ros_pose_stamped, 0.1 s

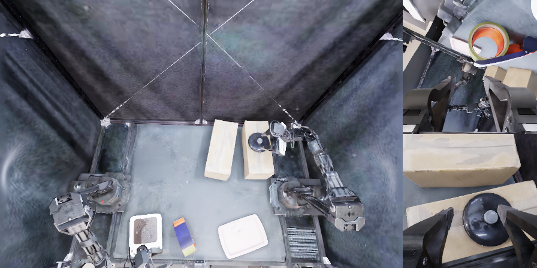R 229 -302 222, 16 70 -70, 98 -19 3, 59. L -278 131 139, 29 -88 -38, 83 42 -35, 42. Camera -176 11 1143, 43 -1 -90, 2 -100 2
right_pose: {position: {x: 0.2285, y: -0.3019, z: 0.2221}, orientation: {x: -0.707, y: -0.591, z: -0.310, w: 0.235}}
right_gripper: {position: 0.0594}
left_pose: {position: {x: -0.2781, y: 0.1314, z: 0.1394}, orientation: {x: 0.348, y: 0.754, z: -0.409, w: 0.379}}
left_gripper: {position: 0.0424}

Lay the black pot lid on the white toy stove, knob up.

right_pose: {position: {x: 0.2440, y: -0.3252, z: 0.2198}, orientation: {x: -0.724, y: -0.559, z: -0.320, w: 0.248}}
left_pose: {position: {x: -0.2868, y: 0.1176, z: 0.1172}, orientation: {x: 0.335, y: 0.744, z: -0.421, w: 0.396}}
left_gripper: {position: 0.0421}
